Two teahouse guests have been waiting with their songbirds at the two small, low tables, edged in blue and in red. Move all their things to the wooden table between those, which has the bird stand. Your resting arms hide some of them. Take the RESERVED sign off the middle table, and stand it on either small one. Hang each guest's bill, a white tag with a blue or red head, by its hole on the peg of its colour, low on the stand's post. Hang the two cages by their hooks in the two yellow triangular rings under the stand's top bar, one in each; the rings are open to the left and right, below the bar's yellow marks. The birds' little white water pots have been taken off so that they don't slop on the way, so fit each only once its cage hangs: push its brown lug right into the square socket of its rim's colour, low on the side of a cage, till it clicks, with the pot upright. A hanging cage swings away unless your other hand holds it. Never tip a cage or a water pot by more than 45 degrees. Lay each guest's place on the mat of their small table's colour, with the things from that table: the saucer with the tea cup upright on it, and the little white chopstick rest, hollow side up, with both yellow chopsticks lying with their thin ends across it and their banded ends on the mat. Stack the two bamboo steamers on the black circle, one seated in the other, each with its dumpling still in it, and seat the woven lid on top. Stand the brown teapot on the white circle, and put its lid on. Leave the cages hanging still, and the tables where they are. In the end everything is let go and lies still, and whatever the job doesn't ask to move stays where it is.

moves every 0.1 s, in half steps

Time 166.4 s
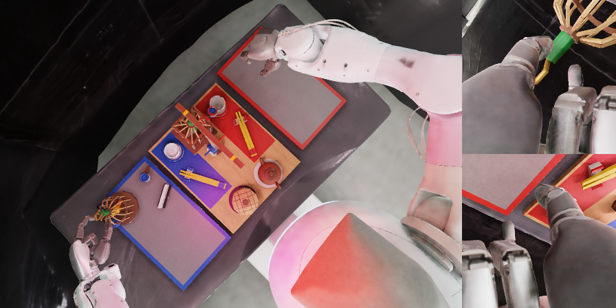C585 R524714336499600500572500430042e608629291 L404712214523556580404500528032e468646130

L508508530
L506508526
L506506526
L503502514e502512498
Le503512490
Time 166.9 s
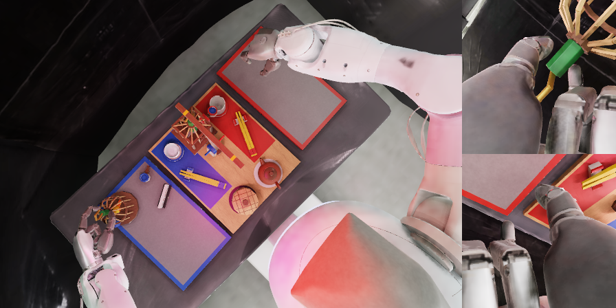C585 R524714336499600500572500430042e608629291 L405713220523556580404500528032e468648133

L500502496500500498484
L502500500500500500484
L500500500500500500476
L500500500500500500484
L500500500500500500488
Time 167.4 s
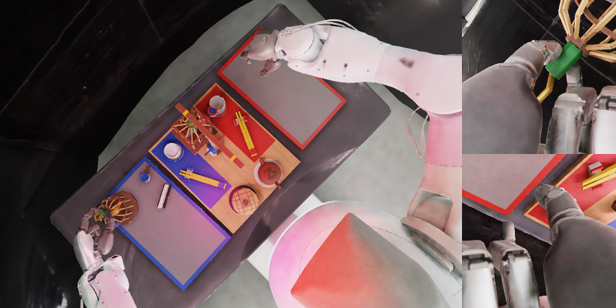C585 R524714336499600500572500430042e608629291 L405713219523556580404500528015e468648132

L500500500500500500488
L500500500500500500488
hold
L506482504
L510466507500502500490
L529450516500510502490
L554446525500516500490
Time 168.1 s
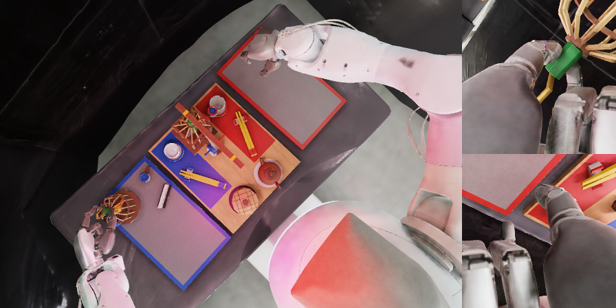C585 R524714336499600500572500430042e608629291 L411706222528556578406501533015e469644128

L570446528502516500490
L580452527502518500490
L584456523500516502490
L589460520500514502490
L591462516502512500490
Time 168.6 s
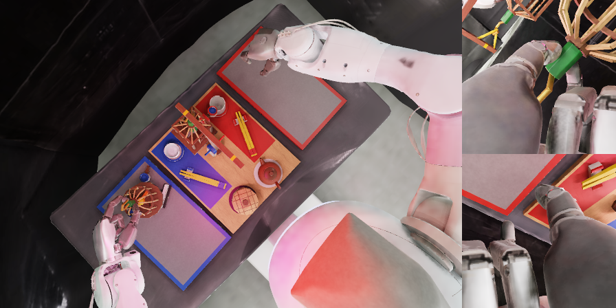C585 R524714336499600500572500430042e608629291 L434695229539556573412501547015e472639119

L593466512502510500490
L595468510500508500490
L597468508500506500490
L597470508502506502490
L597474508502506502490
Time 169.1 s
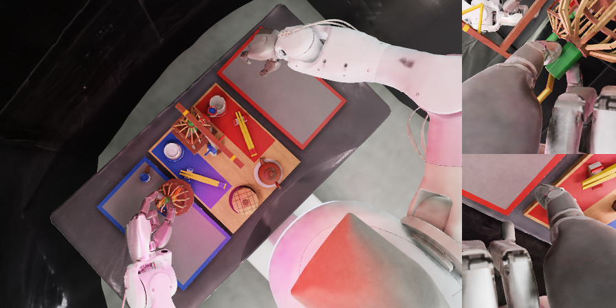C585 R524714336499600500572500430042e608629291 L461688231545556570416501554015e476638110

L599478510500506500490
L599480512500506500490
L597484518502508500490
L594486524502508500490
L580498537500512500490
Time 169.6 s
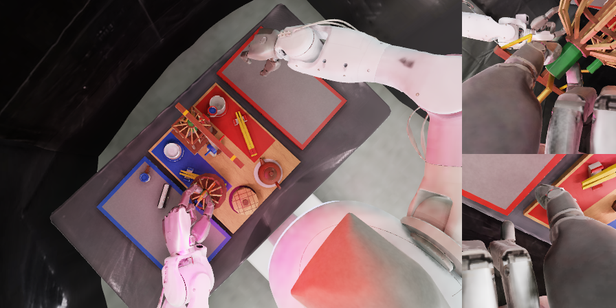C585 R524714336499600500572500430042e608629291 L487684236550556566420501560015e476638112

L565506546500514500490
L550512559500514500490
L538516568500516500490
L529512554500512500490e478514564
L522506539e489516543
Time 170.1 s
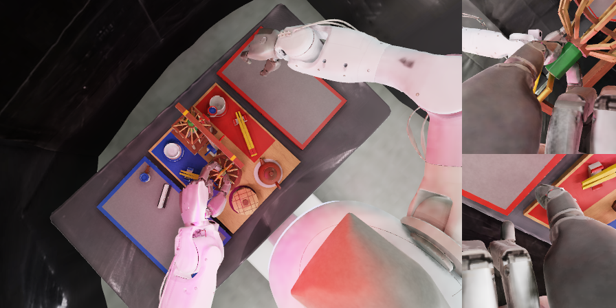C585 R524714336499600500572500430042e608629291 L497687251557556560427501568015e469639128

L511506517
L504500506
hold
hold
L507498510
L515498517502498500490
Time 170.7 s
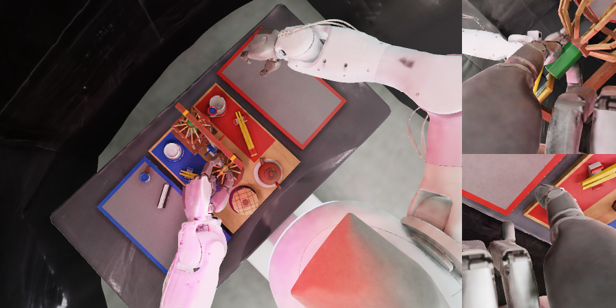C585 R524714336499600500572500430042e608629291 L499687253557556560427501568015e468640132

L519502517
L519506515
L515510515
L513514513
L511514509
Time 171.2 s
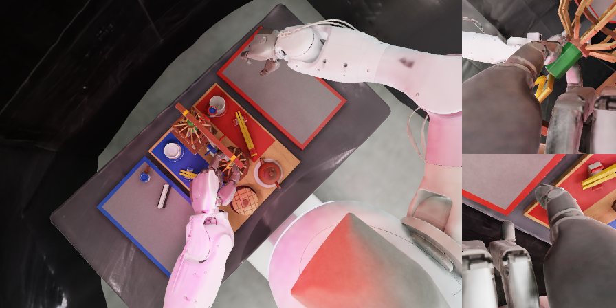C585 R524714336499600500572500430042e608629291 L503690257556556561427500568015e467641138

L509516509
L504516506
L502516502
L500510500
hold
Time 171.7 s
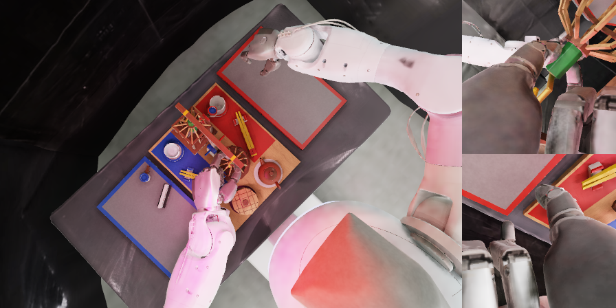C585 R524714336499600500572500430043e608629291 L504693258556556561426500568015e466642140

L500500500500500500514
L500500500500500500505
L502500498500500500520
L502500498500500500516
L500500500500500500509
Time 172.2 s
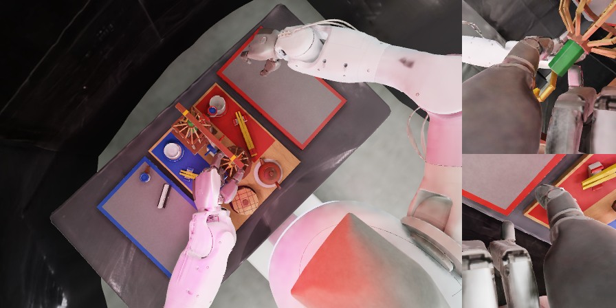C585 R524714336499600500572500430043e608629291 L504693258556556561427500568031e466642140

hold
hold
hold
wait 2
L485494485
L470490472
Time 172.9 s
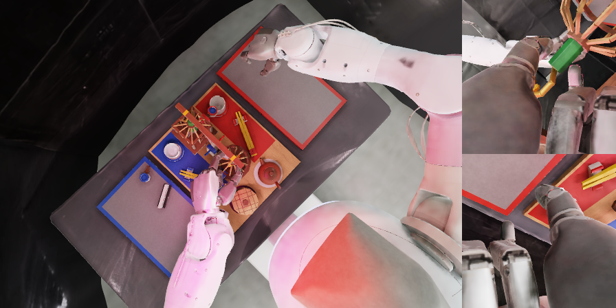C585 R524714336499600500572500430043e608629291 L502692256557556561427500568032e467642137

L445486455498500500500
L428484444496502500500
L421494455494500500500
L422504471492500500500
L417524485490500501500
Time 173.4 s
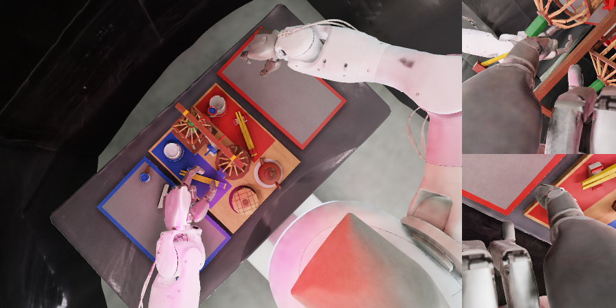C585 R524714336499600500572500430043e608629291 L483692245557559557427504569032e470639125

L410540498488496503500
L408560504486488505507
L404572506488482505507
L406578504486478507507
L408578502487474509500
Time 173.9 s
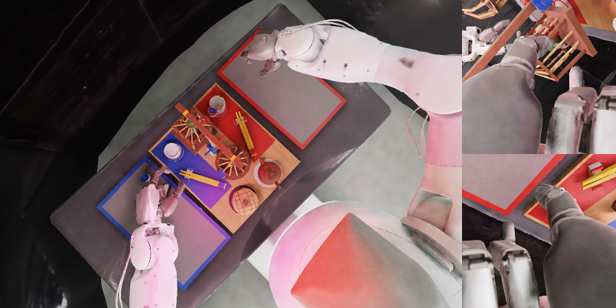C585 R524714336499600500572500430043e608629291 L457709246545569557417507556040e468642132

L408574500483472511505
L410572496479470513500
L409562494473470518500
L411558492469472518500
L428550495473478518500
